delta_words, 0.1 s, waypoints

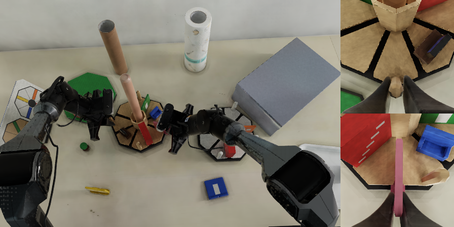R -10 813 281, -47 87 18, 34 -1 94, 6. L -212 806 315, 41 91 3, 6 0 -100, 13. Camera 865, -1 92 39, 100 2 0

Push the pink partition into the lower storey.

R left 28 down 1 away 9 tipnear 1 close 2 L right 0 tipaway 0 close 13
